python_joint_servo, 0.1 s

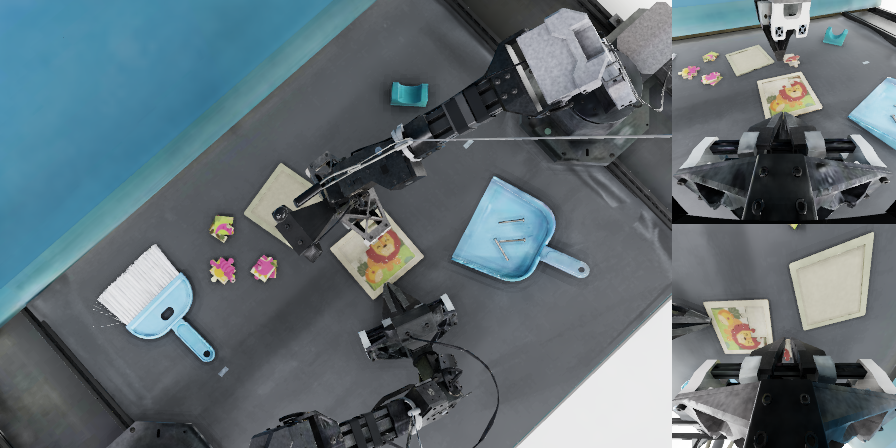R joints -18 25 9 2 54 -17, 134 -50 37, 0 4 -100, 100 -4 0, 7. L joints -23 44 2 67 73 -134, -10 -14 16, 84 -28 -47, -31 -95 0, 0. Camera -37 123 1396, 12 -10 -99, -67 -74 0
right.servo_j([-0.311, 0.443, 0.149, 0.029, 0.951, -0.290])
right.gripper.move(0.007)
left.servo_j([-0.408, 0.774, 0.029, 1.166, 1.277, -2.341])
left.gripper.move(0.000)

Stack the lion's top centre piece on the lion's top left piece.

right.servo_j([-0.349, 0.450, 0.201, 0.019, 0.914, -0.324])
right.gripper.move(0.000)
left.servo_j([-0.405, 0.781, 0.025, 1.152, 1.275, -2.337])
